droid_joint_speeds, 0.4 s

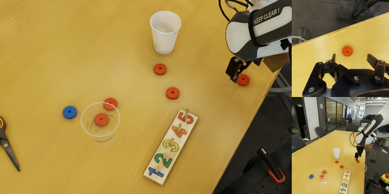R joints -8 -2 -15 -149 -3 148 -26, 405 -168 48, 0 -1 -100, -10 100 -1, 85. Camera 47 397 872, 45 -29 -84, -55 -84 0

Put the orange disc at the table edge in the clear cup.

[-0.01, 0.11, 0.01, 0.01, 0.09, 0.09, -0.09, 0.00]
